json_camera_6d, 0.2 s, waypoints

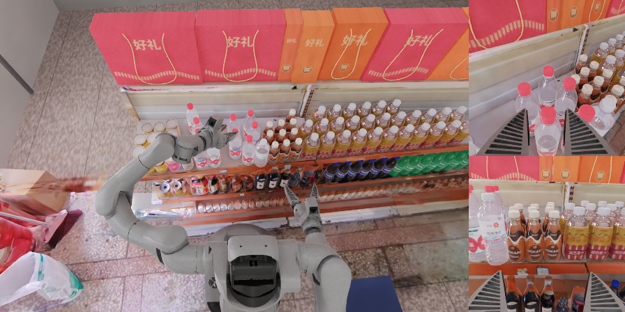R 295 135 1251, -3 -65 76, 100 -5 1, 119. L -19 -113 1218, 45 -26 85, 83 48 -29, 53. Camera 1267, -1 -50 -87
{"right": {"position": [0.295, 0.135, 1.251], "rotation": [-0.030, -0.762, -0.647, 0.999, -0.045, 0.007], "gripper": 0.119}, "left": {"position": [-0.019, -0.113, 1.218], "rotation": [0.331, -0.838, -0.434, 0.830, 0.477, -0.288], "gripper": 0.053}}

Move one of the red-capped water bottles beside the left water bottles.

{"right": {"position": [0.295, 0.135, 1.251], "rotation": [-0.030, -0.762, -0.647, 0.999, -0.045, 0.007], "gripper": 0.119}, "left": {"position": [-0.010, -0.115, 1.226], "rotation": [0.343, -0.840, -0.419, 0.825, 0.483, -0.292], "gripper": 0.053}}
